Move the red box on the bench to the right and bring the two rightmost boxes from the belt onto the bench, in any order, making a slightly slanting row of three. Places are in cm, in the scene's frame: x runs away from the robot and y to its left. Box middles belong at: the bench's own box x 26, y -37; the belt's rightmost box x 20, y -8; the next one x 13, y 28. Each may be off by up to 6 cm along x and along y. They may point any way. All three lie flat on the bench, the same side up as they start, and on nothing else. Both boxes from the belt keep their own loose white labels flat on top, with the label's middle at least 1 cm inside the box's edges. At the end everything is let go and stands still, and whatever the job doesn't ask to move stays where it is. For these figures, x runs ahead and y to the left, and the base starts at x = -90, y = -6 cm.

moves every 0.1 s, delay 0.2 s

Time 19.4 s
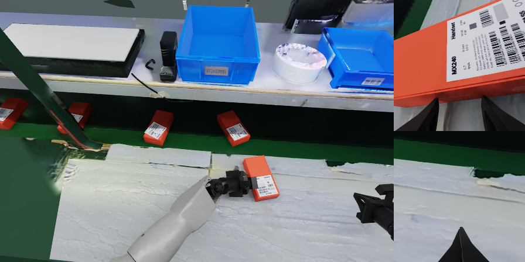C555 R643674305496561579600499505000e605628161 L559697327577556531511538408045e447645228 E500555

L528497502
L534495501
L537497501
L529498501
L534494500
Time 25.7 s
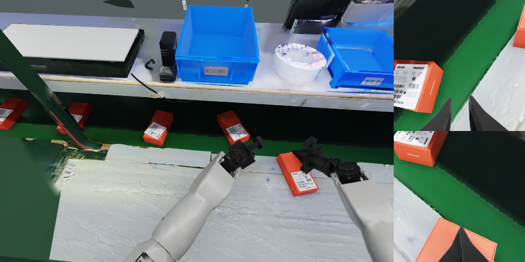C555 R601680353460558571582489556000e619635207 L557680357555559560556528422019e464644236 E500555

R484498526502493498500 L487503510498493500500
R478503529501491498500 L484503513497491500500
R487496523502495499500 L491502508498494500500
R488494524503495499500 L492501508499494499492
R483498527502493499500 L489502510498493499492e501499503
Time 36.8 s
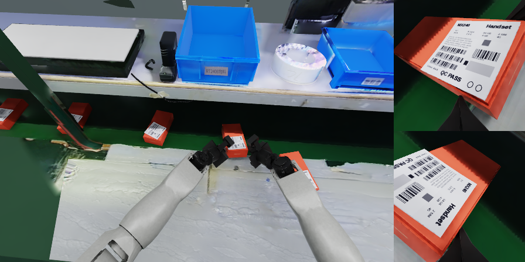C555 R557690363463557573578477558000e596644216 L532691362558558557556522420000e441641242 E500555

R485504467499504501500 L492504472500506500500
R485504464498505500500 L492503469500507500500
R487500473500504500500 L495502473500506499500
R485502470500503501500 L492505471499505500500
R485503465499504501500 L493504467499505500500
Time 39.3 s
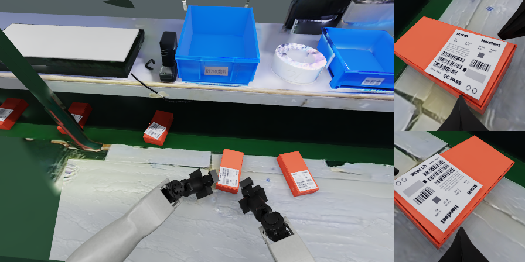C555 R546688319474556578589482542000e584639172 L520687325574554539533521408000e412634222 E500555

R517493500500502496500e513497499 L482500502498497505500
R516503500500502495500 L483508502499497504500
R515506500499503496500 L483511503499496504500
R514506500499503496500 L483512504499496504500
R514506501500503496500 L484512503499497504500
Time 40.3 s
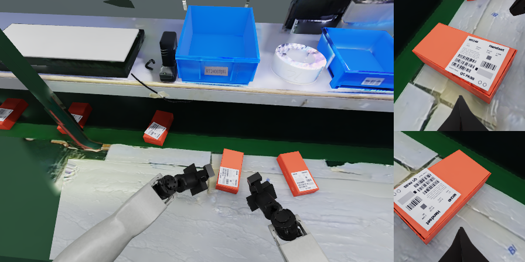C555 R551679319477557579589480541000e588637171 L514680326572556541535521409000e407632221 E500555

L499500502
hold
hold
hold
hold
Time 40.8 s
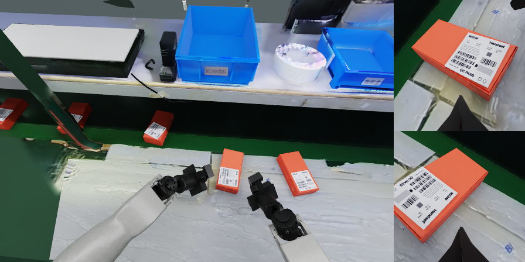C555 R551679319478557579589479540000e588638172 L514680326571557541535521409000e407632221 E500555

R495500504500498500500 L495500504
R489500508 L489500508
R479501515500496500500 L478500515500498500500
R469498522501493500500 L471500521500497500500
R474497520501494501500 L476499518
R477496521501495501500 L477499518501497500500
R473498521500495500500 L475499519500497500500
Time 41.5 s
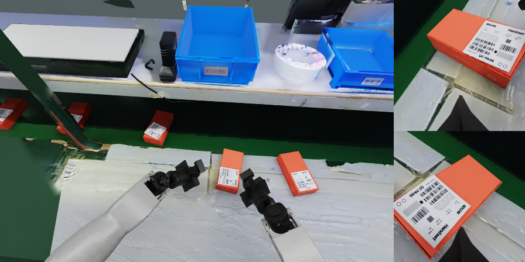C555 R542680325472557577586478547000e588640179 L503682333569558544539522410000e405630221 E500555

R466501522499493500500 L471500521500497500500
R475497517501495501500 L479499515
R480495519501496501500 L479498517501498500500
R476498520501495500500 L477499518500498499500
R467501522500494500500 L473499521500497499500
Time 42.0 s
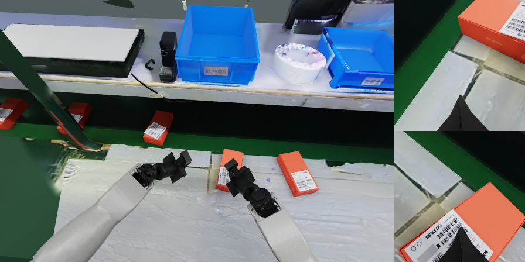C555 R532679334466557575582478553000e585644191 L492681342566558548543522413000e402628224 E500555

R476496518501496501500 L480498516
R477494519501496501500 L479498517501498500500
R473497520500494501500 L477499518500498500500
R466501521499493501500 L471500522500497500500
R478496517501496501500 L480498516
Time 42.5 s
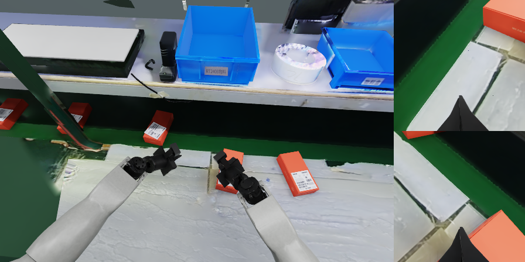C555 R519681341460558571576478561000e582646202 L481682349565558550547521414000e400627226 E500555

R478494518501496500500 L479497517501498500500
R472497519500494500500 L476498518500498499500
R465502520499493501500 L472498522500497499500
R477494518501496501500 L480498516
R477493519502496501500 L480497517501498500500
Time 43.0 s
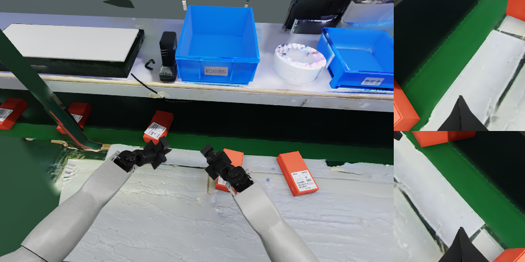C555 R507683349454559566571479567000e578647214 L469682358562558553552521417000e399625230 E500555

R472496520501494501500 L477498519500498500500
R465501521499493500500 L471499523500497500500
R475495516500495501500 L481497516e504501507
R475491519502495501500 L481496517501498499500e504501508
R471496519501494501500 L478499519500498499500
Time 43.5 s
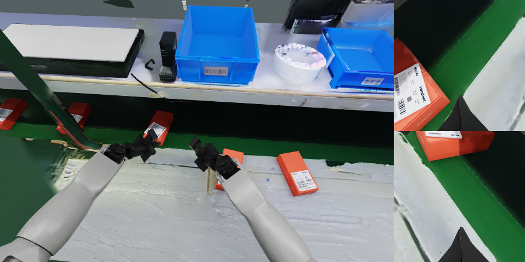C555 R495681358449558563565479573000e573646227 L456682367559558556556522420000e399624234 E500555

R467502521499493500500 L476503520500498499500
R475496515500496501500 L484499515
R474491518501496501500 L484497516501498500500
R470494519501494501500 L479498519500497499500
R469501520500493500500 L475498523500497499500
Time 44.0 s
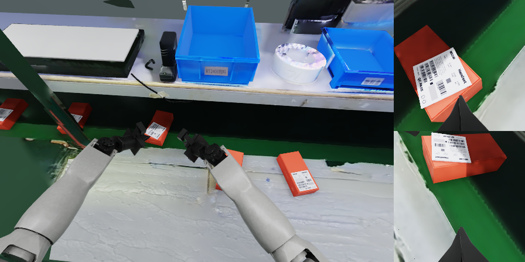C555 R485680366443557560560478577000e567643239 L446682374556558559559522422000e400623239 E500555

R476495516501495501500 L482496518
R479492515501496501500 L486495515501499500500
R480496512500496501500e495491522 L488497513501499499500
R480500509500496500500e496491522 L489498512500499499500
R484497510501497500500 L491498510
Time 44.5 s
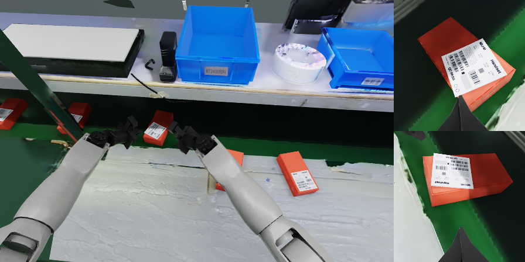C555 R475681373439557555554478582000e561640248 L436682382554558561562522425000e400622244 E500555

R490496511501498500500 L493497509501499499500
R490496508 L496497508
R490497504 L497498506
R490498503500498501500 L498499505
R489498503e500494512 L498498506500500500500
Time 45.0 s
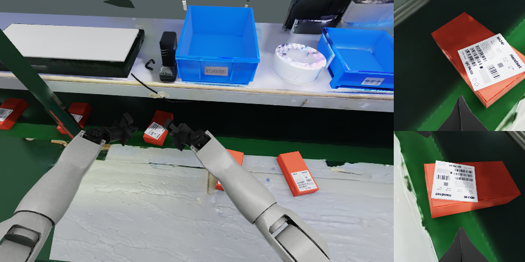C555 R470681377438558553550478584000e559637256 L430682386553558562564522426000e401621247 E500555

R490497505500498500500e501494513 L497498506
R493496506 L498498505
R498496505 L501498503
R498498501 L503499501
R498499499 L504499500
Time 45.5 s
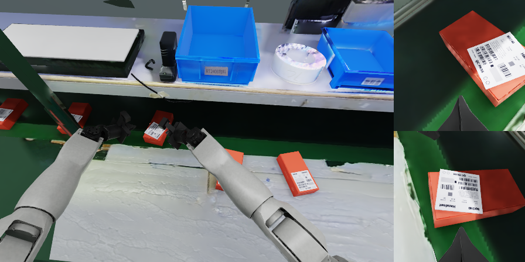C555 R466680378436558551548478585000e558635259 L427682388552558563565522427000e402620249 E500555

R498499500 L504499500
R498500499 L503499500
L503499500
L502499500
hold
hold
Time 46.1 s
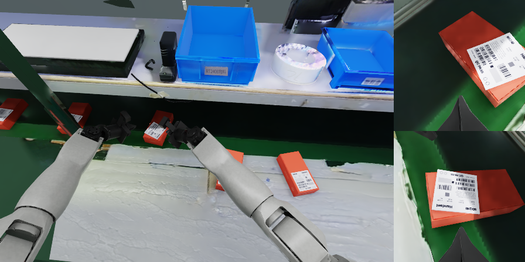C555 R466680379436557551548478585000e558635260 L428682388552558563564521426000e403621250 E500555

R500506502 L502507503
R500514504 L505513505
R499527505499502500500 L510525506500501500500
R498531506 L513532504500502500500
R496522503 L510526503
R493517503 L509521500
R491515504e493492512 L507517499
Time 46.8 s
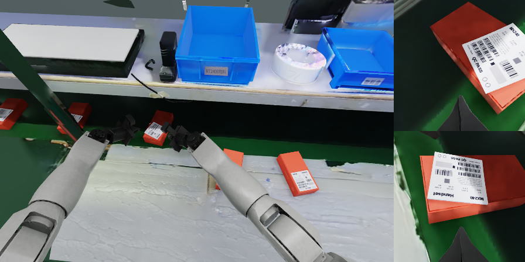C555 R466692380437558551549479584000e555634261 L431691390554557562563521425000e407622254 E500555

R490513505e493491513 L505516500
R490507505 L507512498
R492503507 L510507497
R490500505 L510504497
R492498502 L506503498
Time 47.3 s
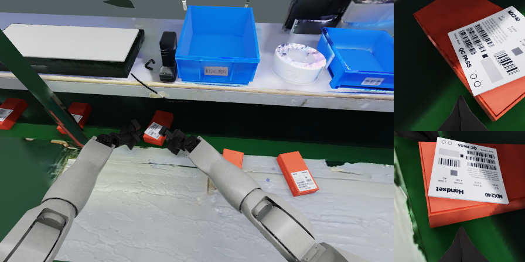C555 R462699381437558552549479584000e550631265 L435698390554557562563521425000e412624256 E500555

R493498502 L505504496
R494499503e501495508 L506505495
R492499503e500494509 L508505494
R493496504 L509504493
R492495503 L511505492
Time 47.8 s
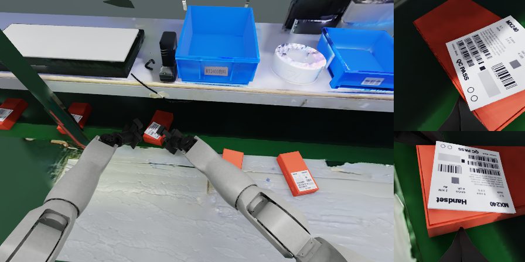C555 R460700382438558552550479584000e548629268 L436697391552557564564523427000e413625255 E500555

R491496501 L511505492
R491495500 L511505493499503499500
R491494500 L511505493499503499500
R491495499 L511505493499503499500
R492495499 L511505493498503499500
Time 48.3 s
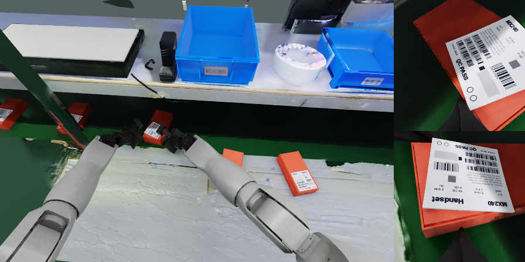C555 R460700383438559552550479584000e548628269 L436697391551557565565523428000e412625255 E500555

R492495499 L511505493498503499500
R492495499 L510505493499503499500
R492495499 L510505493499503499500
R492495499 L509504494499503499500
R492496499 L509505494498502499500
R492495499 L510505493498502499500
R491494499 L509504494
R492495499 L509505494498502499500
R492496499 L509505494499503499500
R492495499 L509505494499503499500
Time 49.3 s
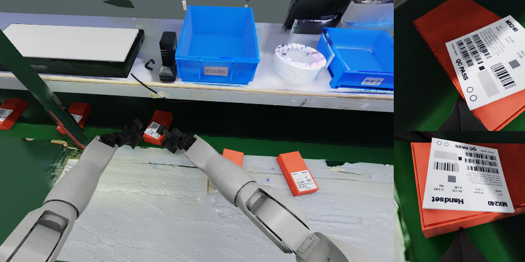C555 R460700383438559552550479584000e548628269 L436697391551557565565524428000e412625255 E500555

R491495499 L510504494
R492495499 L510505494
R492495499 L510505494
R493494498 L509503494
R494493498 L507503494
R494492498 L507501495
R494490499 L506500495
R493489499 L506497496
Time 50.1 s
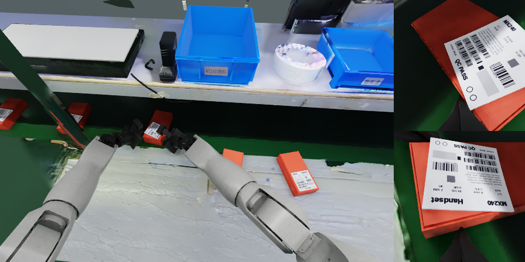C555 R461700383439559552551479584000e548628269 L436697390553557564564523427000e412625255 E500555

R491486499 L505495497
R490482499502499503500e509500503 L503491498
R489478500502499503500e511500504 L502487500
R490475502502498503500 L503484501
R490473503502498502500 L504481502
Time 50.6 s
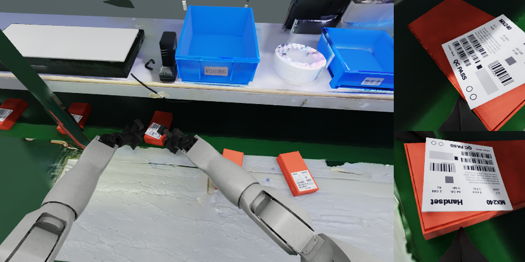C555 R461699382439560553551479583000e551629269 L437696388553558562563522425000e411625253 E500555

R490477503502499503500 L503486502
R489483502502499503500 L502492501
R489488501501499503500 L502497500
R489488501 L503497500
R489488500 L503497500
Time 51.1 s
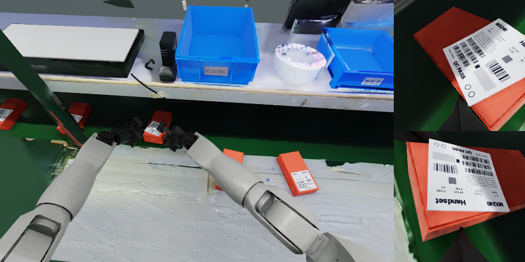C555 R462694383439560553551478583000e554629269 L437691389553558562563523426000e409624252 E500555

R489489500 L503497500
R490489500 L503498501
R491491500 L503499500
R492492500 L503499500
R493493500 L503500500
R493493500 L503500500
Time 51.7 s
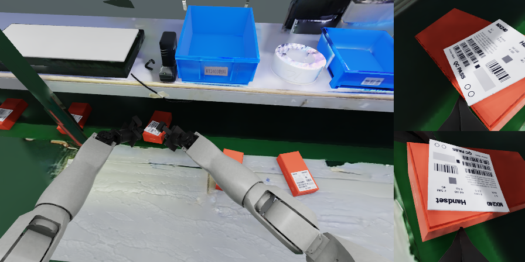C555 R461694383439559553551479583000e555629269 L437691389553557563563523426000e408624251 E500555

R493494500 L503500500
R493493501 L503500500
R494493501 L503500500
R493493500 L503500500
R493494500 L503500500
R493493500 L503500500
R493493500 L503500500
R494494500 L503500500
R493494498501498501500 L502500497
R493493495 L502500494500500500500
R493494487500497501500 L500500486500499500500
R493496481500496500500 L500502478499499500500
R493499471499494499500 L500505467498499499500
R493501465499493499500 L499507461498498499500
R492501461499493500500 L499507457
R493502460499494500500 L499507455499499500500
